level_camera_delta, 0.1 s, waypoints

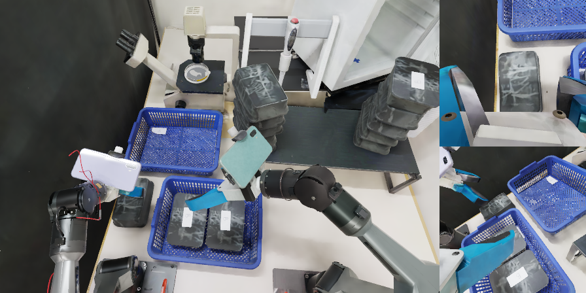R -33 631 270, -72 61 32, 58 27 77, 126. L -312 744 326, -3 83 56, 99 9 -8, 126. Camera 915, 0 85 53, 100 0 0

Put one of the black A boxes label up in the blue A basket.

R500499500500500500501 L499583501493497493501
